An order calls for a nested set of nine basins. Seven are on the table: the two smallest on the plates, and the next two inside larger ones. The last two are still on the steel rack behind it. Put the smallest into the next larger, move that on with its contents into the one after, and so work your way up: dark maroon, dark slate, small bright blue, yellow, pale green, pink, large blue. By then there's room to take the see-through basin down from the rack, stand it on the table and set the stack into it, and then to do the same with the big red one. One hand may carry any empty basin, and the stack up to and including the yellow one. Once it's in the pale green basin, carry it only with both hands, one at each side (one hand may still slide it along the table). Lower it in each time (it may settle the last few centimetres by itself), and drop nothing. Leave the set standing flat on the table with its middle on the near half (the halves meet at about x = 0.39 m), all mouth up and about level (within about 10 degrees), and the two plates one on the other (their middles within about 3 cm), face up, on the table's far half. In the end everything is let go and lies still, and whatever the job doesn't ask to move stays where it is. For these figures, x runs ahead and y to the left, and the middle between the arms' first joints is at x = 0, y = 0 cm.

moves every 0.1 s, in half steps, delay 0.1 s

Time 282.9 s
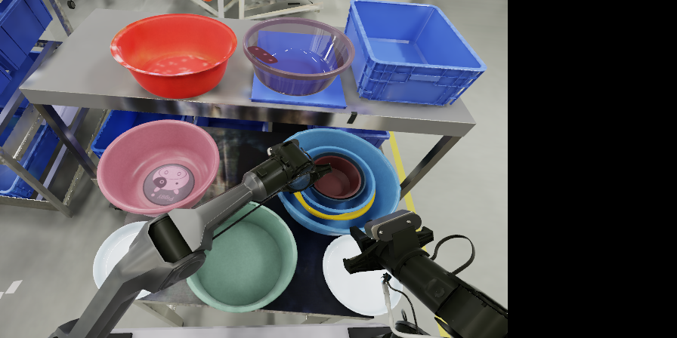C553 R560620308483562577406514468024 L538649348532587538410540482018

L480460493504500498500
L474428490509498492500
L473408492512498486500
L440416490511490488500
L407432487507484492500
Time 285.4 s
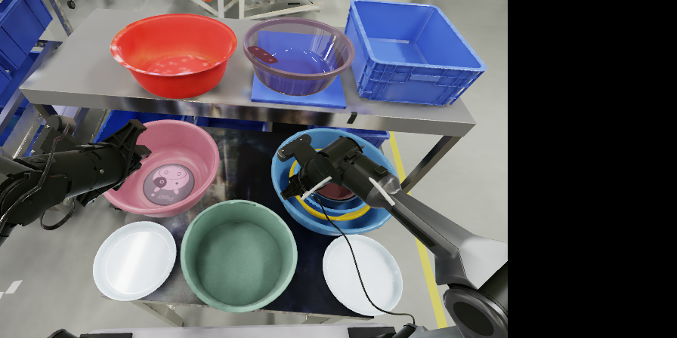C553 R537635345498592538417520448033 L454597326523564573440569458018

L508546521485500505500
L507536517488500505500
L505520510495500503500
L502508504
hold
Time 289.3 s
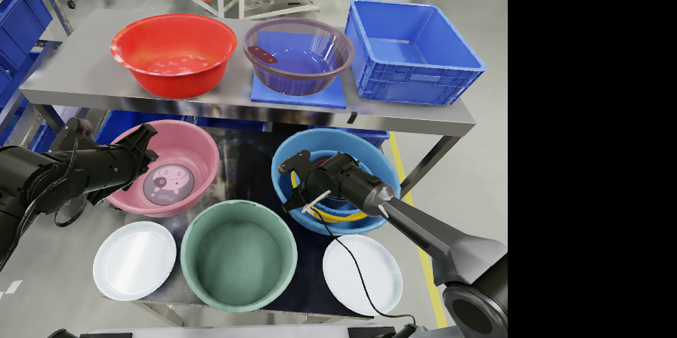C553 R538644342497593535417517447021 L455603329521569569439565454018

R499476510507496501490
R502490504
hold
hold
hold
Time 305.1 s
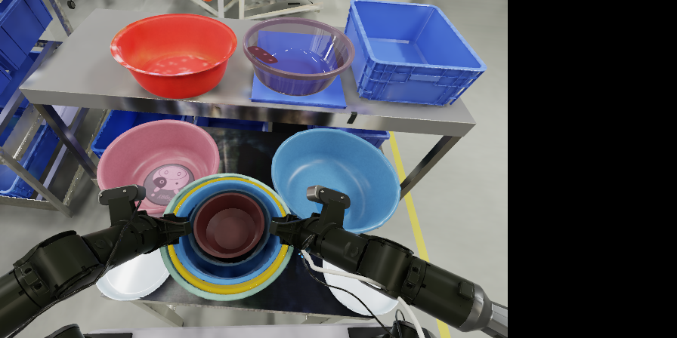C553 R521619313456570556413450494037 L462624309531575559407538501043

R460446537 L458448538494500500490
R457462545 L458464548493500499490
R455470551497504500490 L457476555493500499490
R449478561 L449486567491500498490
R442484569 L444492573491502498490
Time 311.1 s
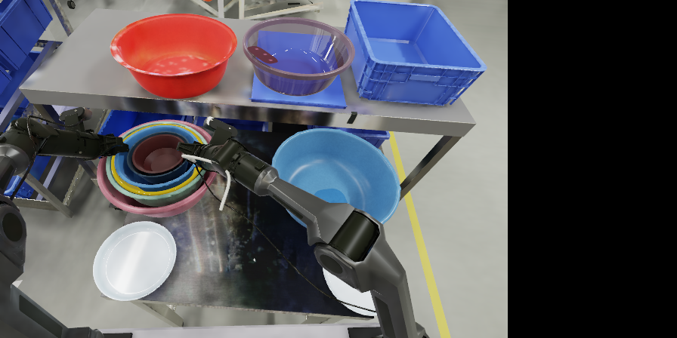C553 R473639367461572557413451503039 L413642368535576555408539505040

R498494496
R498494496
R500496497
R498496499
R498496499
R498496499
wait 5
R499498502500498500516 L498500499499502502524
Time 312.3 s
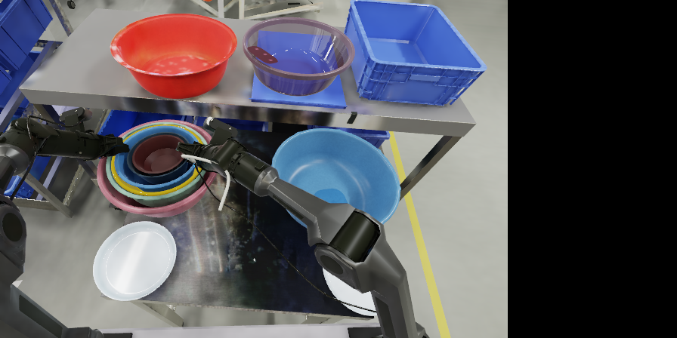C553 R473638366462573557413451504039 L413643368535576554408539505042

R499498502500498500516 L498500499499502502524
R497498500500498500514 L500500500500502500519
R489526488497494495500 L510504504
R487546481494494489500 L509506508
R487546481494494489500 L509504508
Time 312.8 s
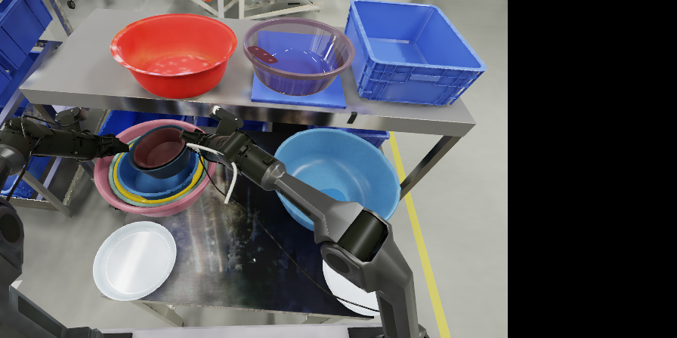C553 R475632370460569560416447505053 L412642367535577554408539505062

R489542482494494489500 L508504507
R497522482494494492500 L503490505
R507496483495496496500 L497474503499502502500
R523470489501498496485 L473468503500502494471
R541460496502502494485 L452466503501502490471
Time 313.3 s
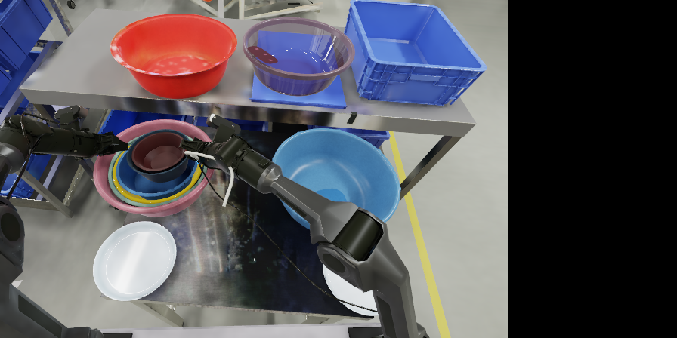C553 R474637366461573556413451503046 L412639368537577553408540506049

R560472505505504488488 L432480504505498488485
R579492516505510483495 L417494507508492491500
R572504521503510484500 L435498504507492495500
R558504525502510489500 L458496503504494498500
R548498527500512494500 L472492502504494501500
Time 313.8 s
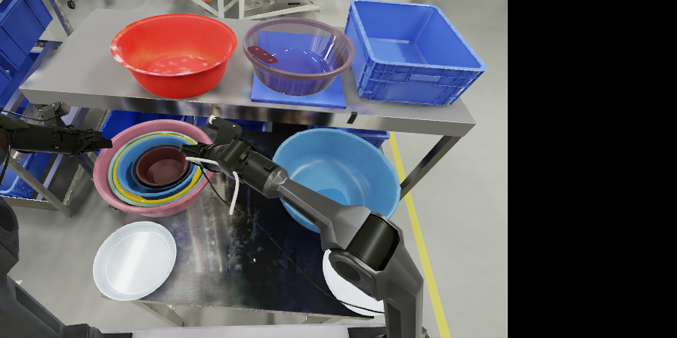C553 R477634363463574557410456499035 L404639368543573553412546507034

R546494527501512496500 L477490501504494501500
R546492530501512496500 L476492503504494501500
R546492530501512496500 L476492503504494501500
R538494523500510497500 L480492501503494503500
R526498513498506496500 L486494501
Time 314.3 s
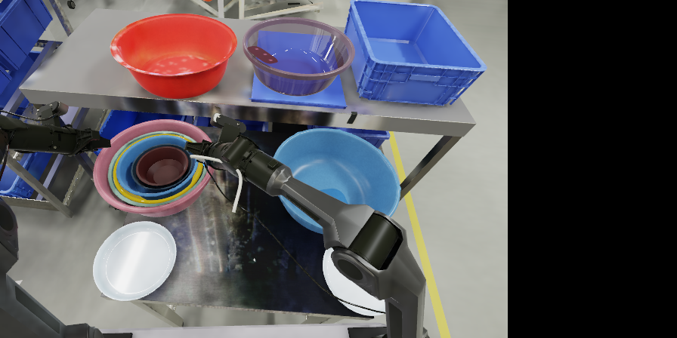C553 R481633366466573559410457502035 L403638368543573554412547507034

R513502503 L492496501
R506504500 L493496502
L496496502
L496496502
hold
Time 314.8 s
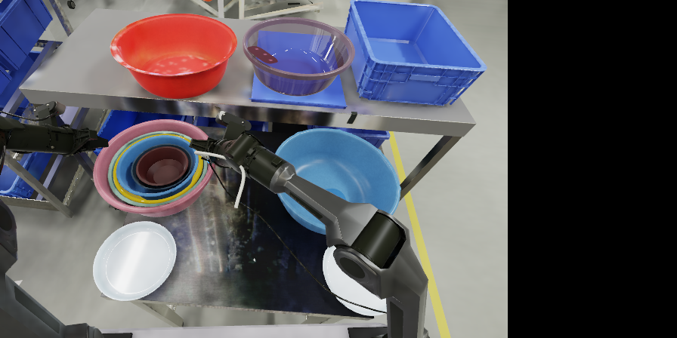C553 R483633366467574558409458503035 L403638368542573554412546506034

hold
hold
R492516501 L493516499
R483534501 L486534501
R475550502 L490550499
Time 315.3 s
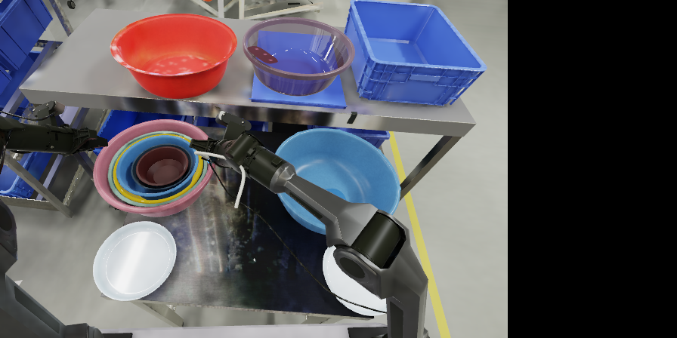C553 R483634366468574559409458502035 L401638369541573556411545506034

R470564500 L498566499
R470562498 L510568498
R470554495 L515560498
R477532493 L514542496
R484518494 L514528496498504496500
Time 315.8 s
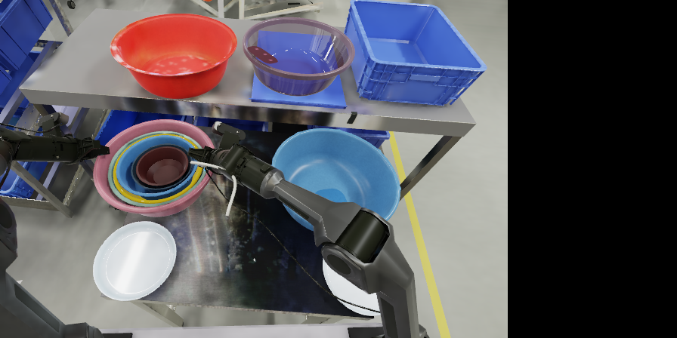C553 R479644367468574559409459504035 L400647369539572557410544506034

R490510494 L514520496497504495500
R491508492 L514518496495504496500
R491508492 L512520495495504496500
R491508492 L512518495495502496500
R492506493500500503466 L511516494495502496465
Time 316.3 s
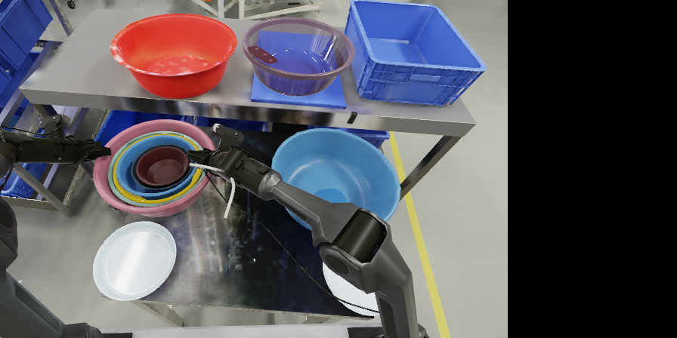C553 R478644367468574559409458503027 L401648368540572556411545506026

R495504496500500503466 L508510497497502497465
R498502499499500502481 L504504498498502499481
R500502500500498497488 L498506499498500499487
R500502500501496496488 L498506499498500499487
R500502500501496496488 L498504499500500500487
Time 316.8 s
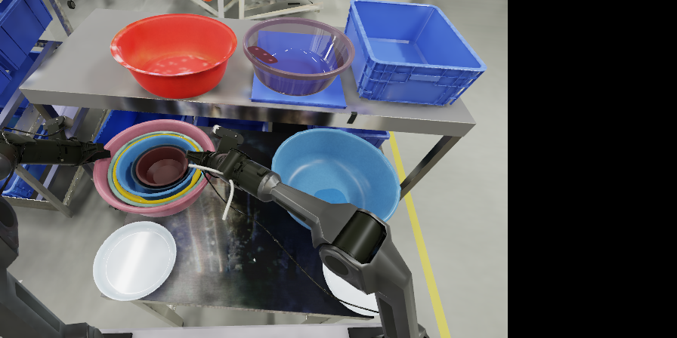C553 R478645367467574559410456505013 L402648368541572556411546507013

R502484501503496497490 L500490500
R503466500 L504474501
R511452499 L513456501
R520438499 L517440502
R527428500506498500490 L524430503
R530422502510496501490 L529420504507500504490
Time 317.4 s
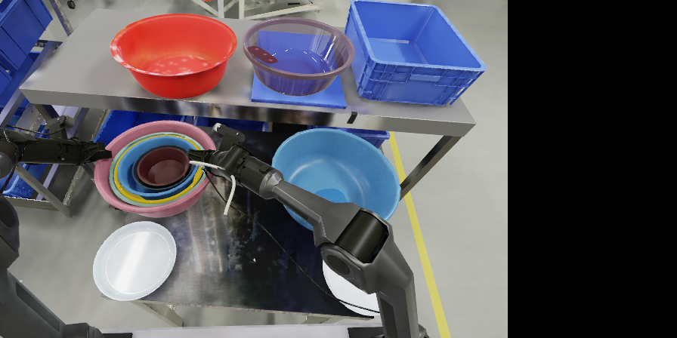C553 R480643366468577556410458507013 L404648367543574552412548505013

R520428504513496501490 L519426506510498504490
R510442506511496502490 L509438508510498504490
R503456505511496502490 L502452507510498504490
R500460506511496502490 L499456507509498505490
R500460506511496502490 L499456507509498505490
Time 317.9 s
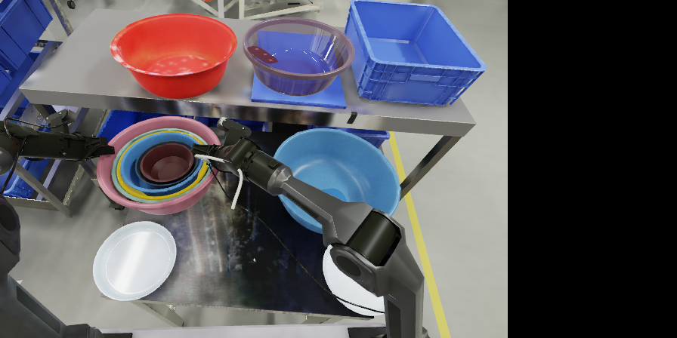C553 R483639366469576557410458507013 L407644367543573552412548505013

R499460507511496502490 L500456506509500505490
R498464506510496501490 L498462506509500505490
R498474506507496501490 L498474506507498504490
R496484505506496500490 L497486503
R496492502 L497496503
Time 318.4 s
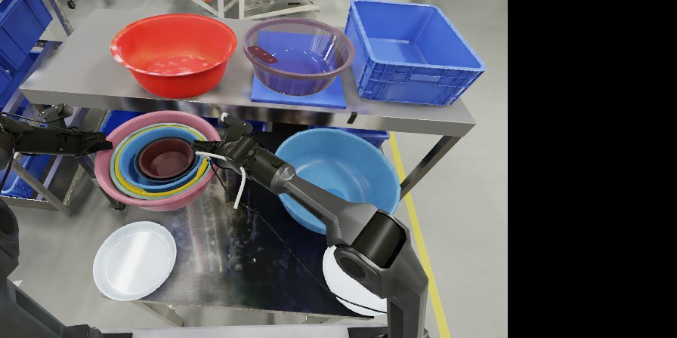C553 R483634366467574559410456505013 L407638368542572555412547506013

R496496502 L496500505
R497498500 L497502503
R497498500 L497502503
R497498500 L497502503
R496498499 L497502503
R496498499 L497502503
R497500497
R497500497
R497500497 L497502500
R497500497
R514484496 L516484500
R534466495 L533466499
R563444492 L564442497501500498490
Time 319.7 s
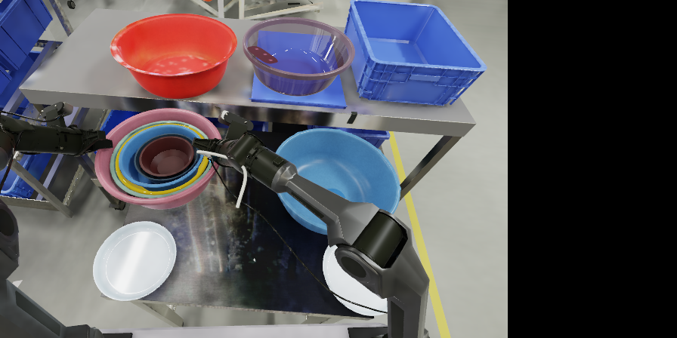C553 R486631367467573560410457503013 L410635368542572556412546506013

R586430488498502499490 L585428495
R601426485 L599424494500502497490
R605430483498502499490 L604426493
R608442483 L609434492498504499490
R608452483496502499490 L609442492
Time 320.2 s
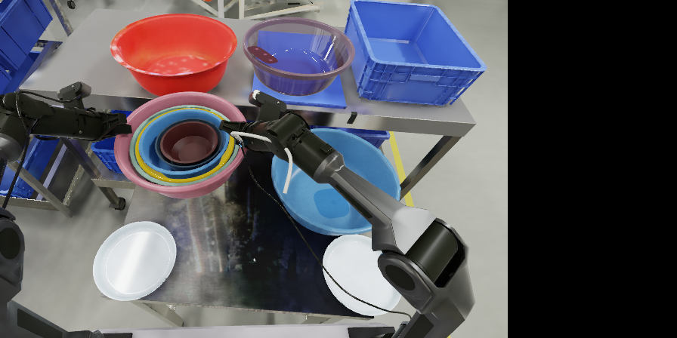C553 R508613366469572562409458503013 L432619368544570557413548508013

R611464483494504500490 L610452493
R612472484494504500490 L613458493497502500490
R614480486493504502490 L614464494496502502490
R615488487493502502490 L614470494496502502490
R614494489493502502490 L616476493
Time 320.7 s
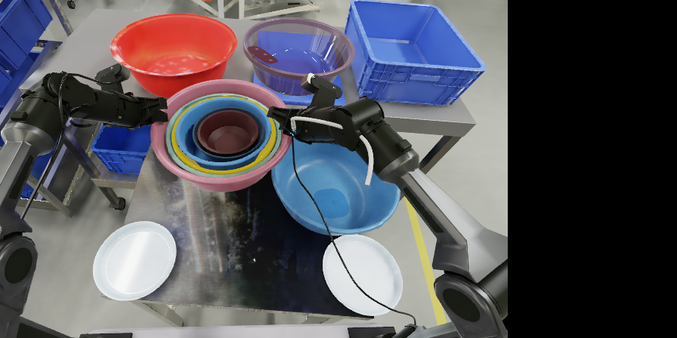C553 R534602362471572564409459505013 L458608366546569555413549511013

R614502489493502502490 L616482496496502502490
R616510490490504502490 L617488497
R616518493489504504490 L618496500
R616528493488502505490 L616502498496500505490
R616532493488502505490 L616506498
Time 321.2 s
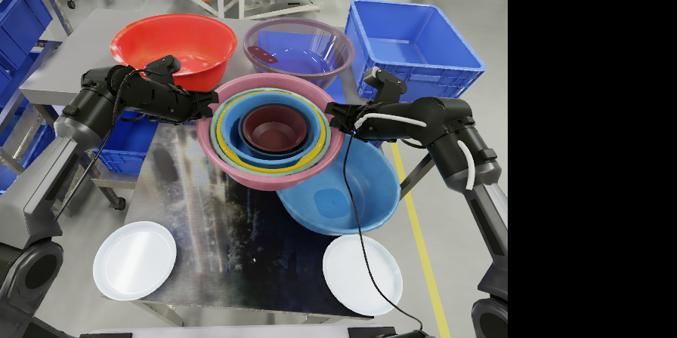C553 R561597358474571565408460507013 L485604364548569553414550513013

R614540494489502506490 L616512498499500504490
R614544494489502506490 L615514497
R610556496489500509490 L609524500
R606564498491500511490 L605532502502498504490
R582568501491500513490 L580534504503498505490
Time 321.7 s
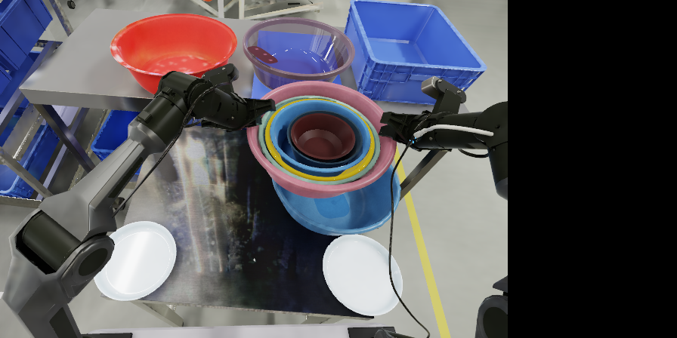C553 R585601355479573565407464510013 L509609362550570550415551514013

R560568505492498515490 L557534511505498507490
R526554510493498517490 L525518514508496507490
R504538514496498520490 L501500517510496506490
R488524516497498519490 L487488518510496506490
R485520517498498520490 L484484518513496506490
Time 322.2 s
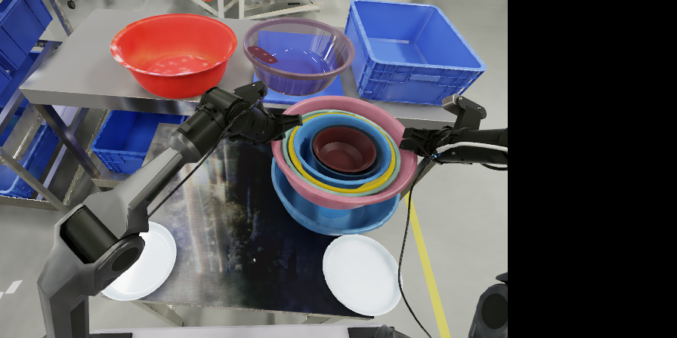C553 R594607353480575563407466511013 L519615360550572548415551513013

R484520515496498520490 L484486518512496505490
R484522515496498520490 L483486517510496506490
R485518511496498520490 L484486515510496506490
R486514504495500517490 L488488514507498504490
R487508499495502514490 L491488511507498501490
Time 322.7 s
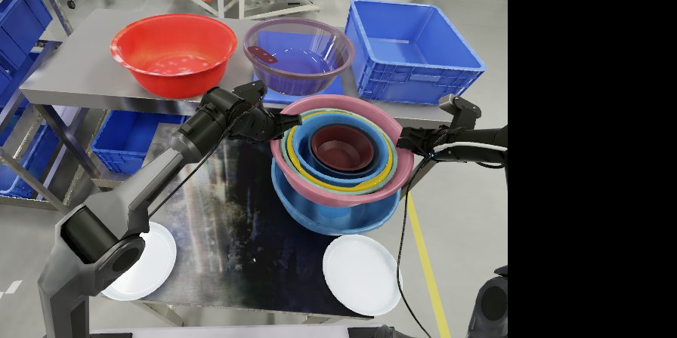C553 R594609356477574563407464508013 L518615361548572550413548513013

R488506495495502512490 L495490509
R488504495495502512490 L496492507
R490502494496502510490 L498492506
R491502495495502509490 L498492506
R494502495495502506490 L499494504
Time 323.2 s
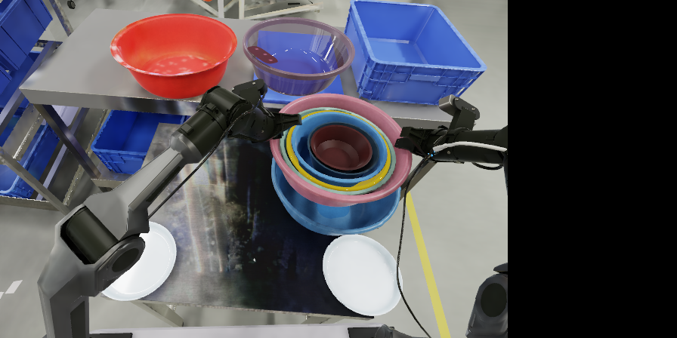C553 R593609356475573563409460510013 L517614361547572551413547514013

R494502495 L499496504
R495500496 L499496504
R497500497 L500498503
hold
hold
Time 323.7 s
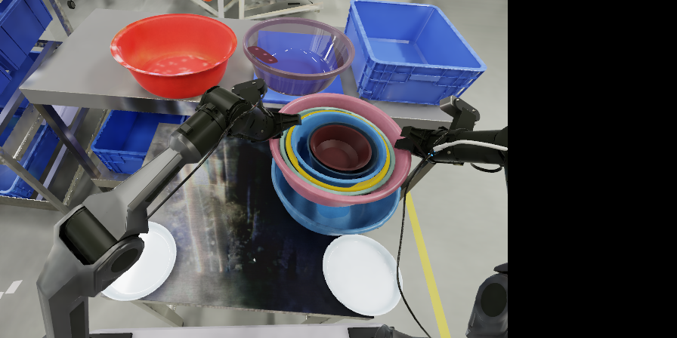C553 R593610356474574563410459511013 L517614362547572551413547515012

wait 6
R511518496497500500490 L511514499494500500490
R524536494493500502490 L525528498493500502490
R535570494493500502490 L537558498490500502490
R541598493492500503490 L545586497490500502490
R532606497 L536594502493500502490
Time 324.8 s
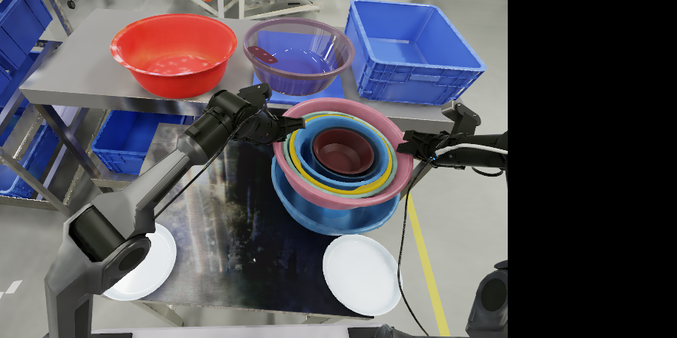C553 R598619355474576560410458514013 L522623361547574548412546514012

R524600500 L527592505
R514582499 L517576505
R510570498 L513566503
R505556497 L509552502
R504548495 L506544500
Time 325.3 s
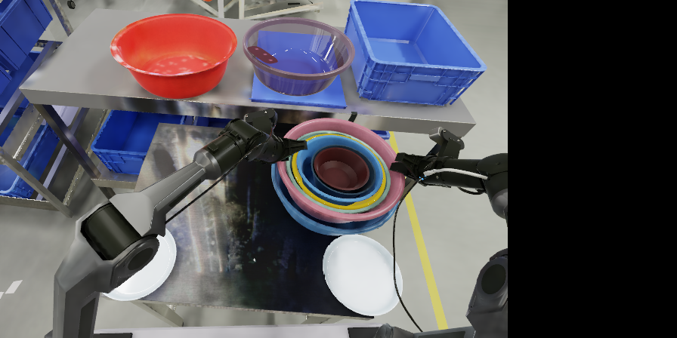C553 R600633355474575560411458514013 L524636362547574549412546514012

R504534493 L504530498
R502522491 L503518497
R502514491 L503510497
R502512491 L504508495
R502512491 L502508494
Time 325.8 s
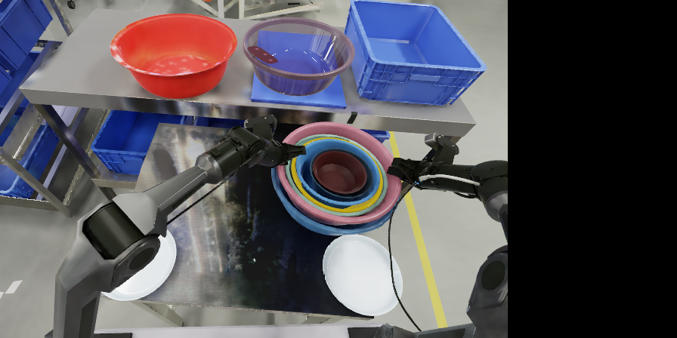C553 R600636355474575561411458514013 L524639362547574549412546514012

R502512491 L502508494
R501512493 L501508496
R500508494 L500506497
R498506496
R498504496
R497502497
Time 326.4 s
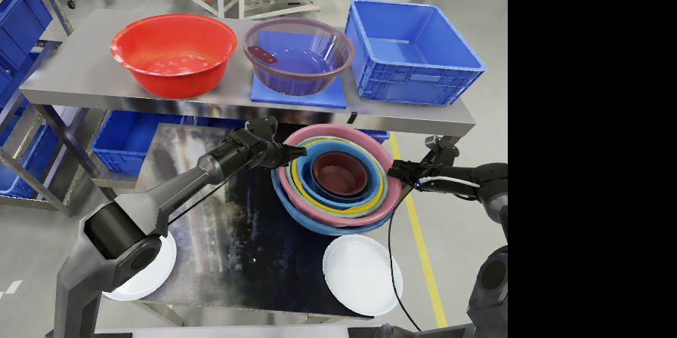C553 R601637355474575560411457514013 L525640362547574548412546514012

hold
hold
hold
R498500499500500497526 L500500500500500500526
R498500499500500497526 L500500500500500500526
R500500500500502500519 L501500498502504501518
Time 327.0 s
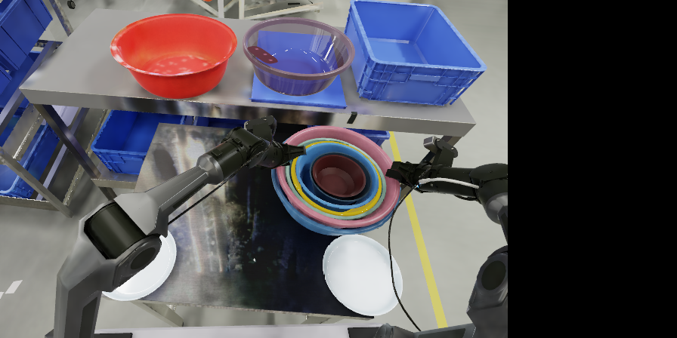C553 R599637354473576559409460510035 L524639364547573550413549509035

R508496507500510506500 L504506490502510507500
R512500508499512504500 L506512481501510508500
R510500506499512504500 L505512483499508507500
R509500508499510504500 L503512484498504506500
R517476505500506503500 L485492490495502506500
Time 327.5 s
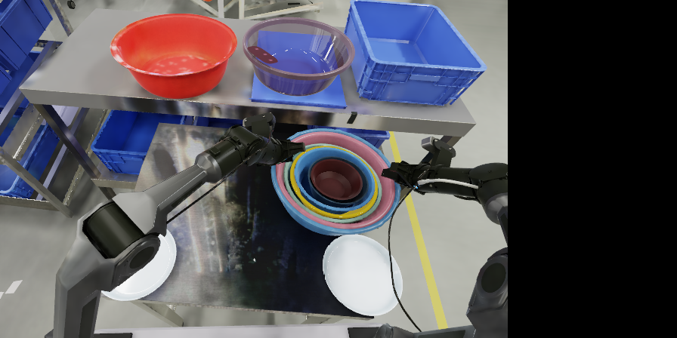C553 R599637353473576559410458512037 L525638363548572550413548513037

R523452504 L470472492493500505500
R492440533499512513500 L447462469
R461440559500522524500 L432456448
R437448580502532531508 L420470427501498498500
R428454591503534532508 L421484420
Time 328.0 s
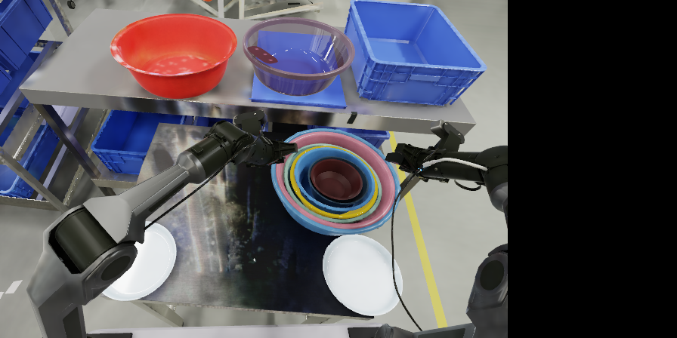C553 R596626362471573562417449521041 L514630354546574549412546513037

R430454598505536531508 L424494414504498495500
R433452601508536531505 L424500414
R435450600510536531507 L425502415504498495500
R437448599512536529505 L425506415
R441444597515536529500 L427510417500500497500
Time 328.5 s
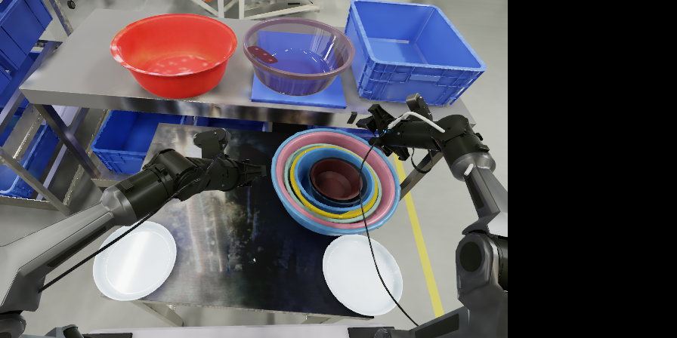C553 R579621381470565569439431539053 L496624334549570552414548515037

R444440594517536529500 L428514415500500497500
R448436590519536527500 L428518415500498497500
R449434588522534527500 L428524418498498499500
R453430584523532525500 L430528419498498499500
R455426581524530524500 L430532417497498500500
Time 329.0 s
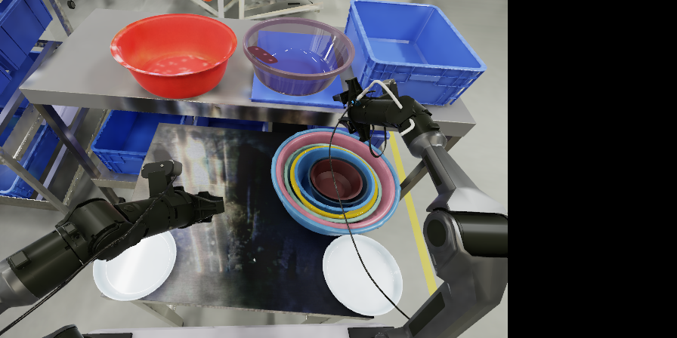C553 R564618400473557577469419549053 L478620311553563557417552520037

R461424575528530522500 L428536415495498503500
R463418572530528521500 L428538418492498503500
R471416563531524516500 L440540431490498505500
R478414552532520512500 L450540445491498508500
R493414532530514505500 L476540473488498508500
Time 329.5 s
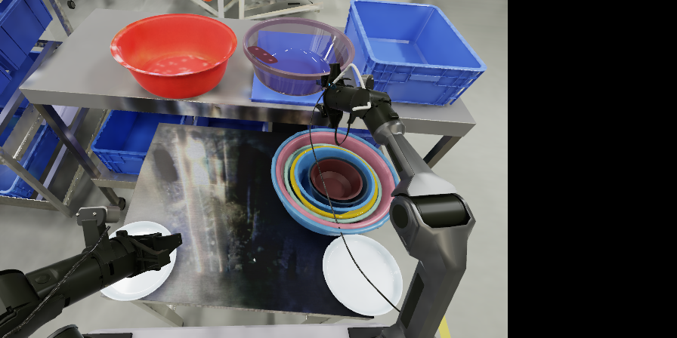C553 R555618411478552582491415551053 L464619294556557560420556523037

R505414518528508498500 L495540496486498509500
R511414509529504494500 L506538511485498511500
R513414506529502491500 L511536515485498511500
R512414505529502491500 L511536515485498511500
R512416505528502490500 L511536515485498511500
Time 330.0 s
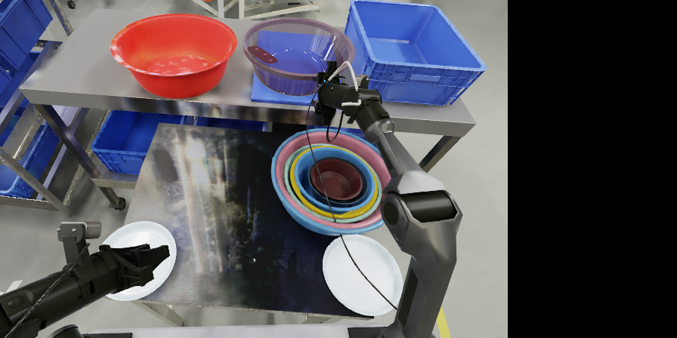C553 R554617413480550584494413550053 L462620292557557560420556522037

R509424502525500493500 L511534515486500509500
R506440500518500497500 L509528514489500509500
R503464500511500496500 L508520509492500506500
R502488501 L507512504
L503504503
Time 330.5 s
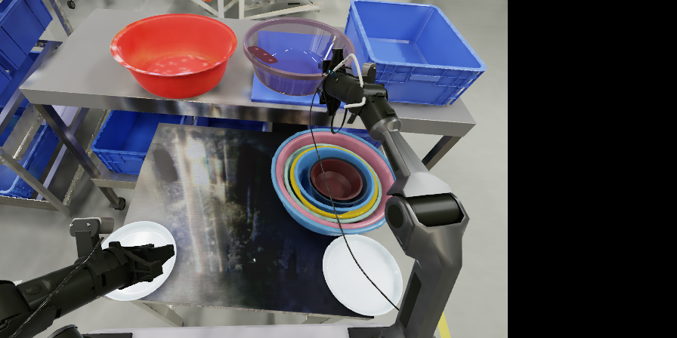C553 R555607414481541589491409540053 L463624293554563556418553519037

hold
hold
hold
hold
hold
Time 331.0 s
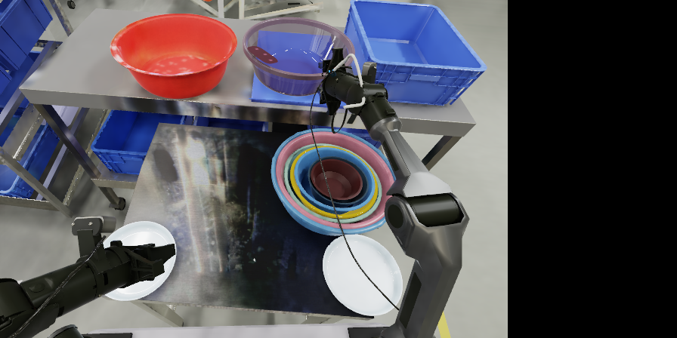C553 R555607414481541589491409540053 L463624294553563557417553519037

R495510517
R492516533
R490526545
R490536547
R491532540495500503500
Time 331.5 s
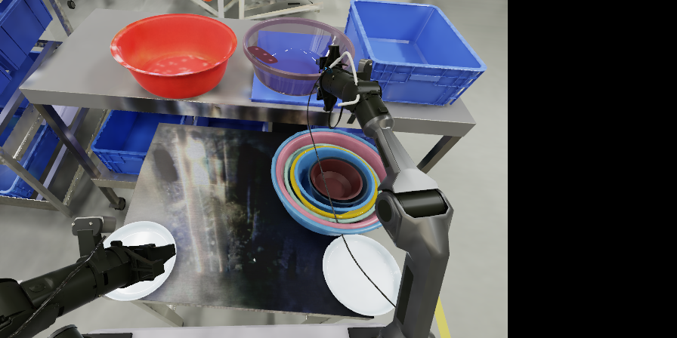C553 R554609421481539590490408538053 L463624294553563557417553519037

R493526532
R497512516
R500502503
R501496496
R501494496
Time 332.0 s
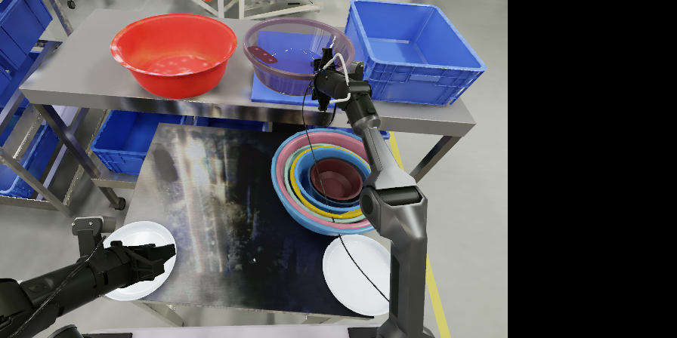C553 R553613425481541589491409540053 L463624294553563557417553519037

R501494496
R501494496
R501496496499500502460
R503494497500500500460
R501494498500500500461
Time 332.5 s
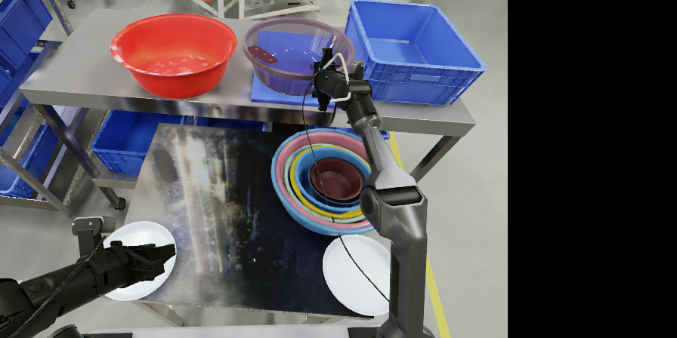C553 R553613425481541589491409540019 L463624294553563557417553519037

R501494498500500500481
R501488498503500500492
R502488501504500501492
R502488501504500501492
R499474492504498501492
R499458483507496501492
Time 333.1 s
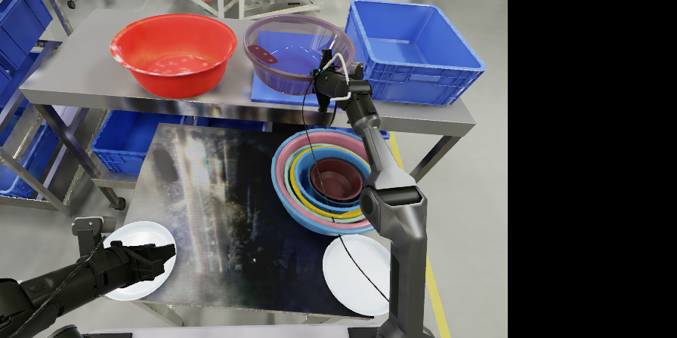C553 R553614425481543588491410542009 L463624294553563557417553519037

R495448472506492500492
R494438465507490498492
R496434462508490499492
R498440463507492501492
R501458477506496500492
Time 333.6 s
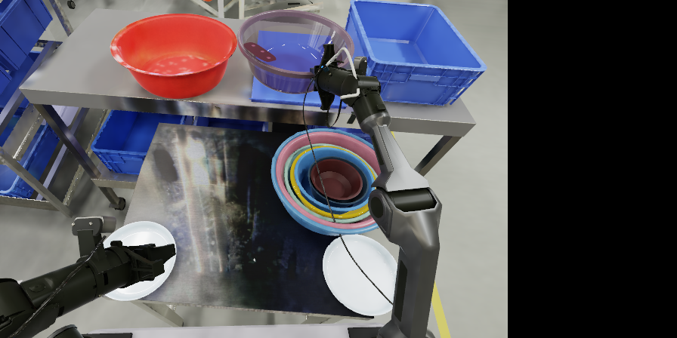C553 R550605417475542587488409540009 L463624294553563557417553519037

R505474491
R506488500
R504494501
R506492502
R506492502
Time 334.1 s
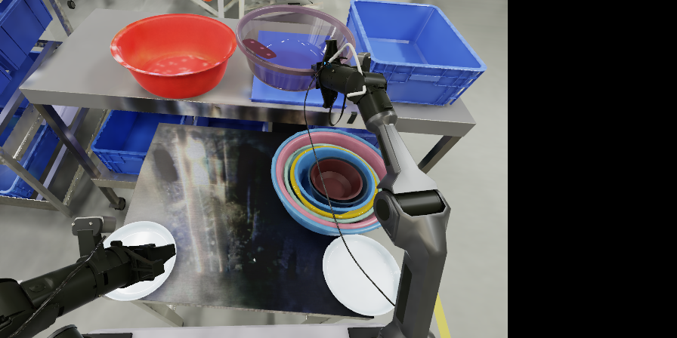C553 R550604417474542587488409541009 L463624294553563557417553519037

R506492502
R503492503
R502492501
R500492500
R499494502
